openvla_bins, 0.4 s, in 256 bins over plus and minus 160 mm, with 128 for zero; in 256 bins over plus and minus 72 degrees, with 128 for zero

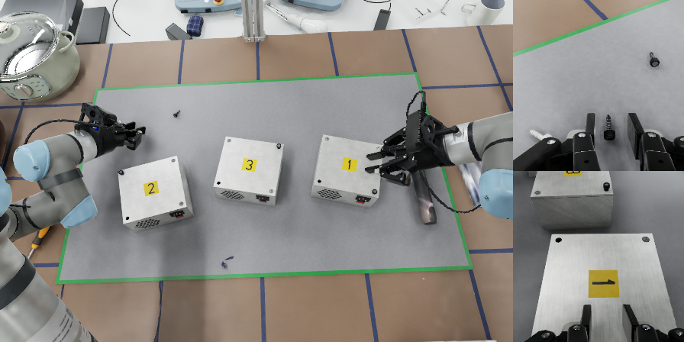R 270 -18 771, -62 17 77, 24 -89 39, 32. L -338 -120 930, 38 -33 86, 88 42 -23, 32. Camera 815, -4 -41 -91

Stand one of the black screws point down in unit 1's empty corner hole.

128 129 130 128 128 128 93 128 129 131 128 128 128 92
